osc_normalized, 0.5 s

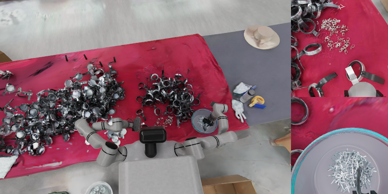R 259 -497 79, -1 0 -100, -57 -82 0, 30. L 260 83 142, 24 -36 -90, -93 18 -32, 55. Camera -170 31 1421, 47 -2 -88, -6 -100 -1

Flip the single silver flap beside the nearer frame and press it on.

[-0.011, 0.051, 0.348, 0.035, 0.009, -0.006, 0.08, 0.012, -0.066, 0.111, -0.178, -0.157, -0.202, -0.25]
